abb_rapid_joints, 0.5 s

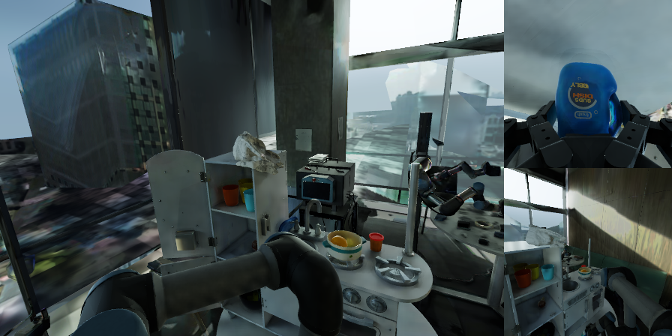R joints -208 4 101 -202 -46 -259, 535 65 -369, 40 57 -71, -82 58 1, 73. Camera -84 -367 585, 77 60 -24, 60 -80 -7
MoveAbsJ [-207.6,4.1,100.8,-202.2,-46.2,-259.1], vmax, fine, tool0;
g_MoveTo 72.5;

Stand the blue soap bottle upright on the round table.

MoveAbsJ [-208.3,5.1,100.4,-201.9,-45.5,-260.8], vmax, fine, tool0;
g_MoveTo 33.0;
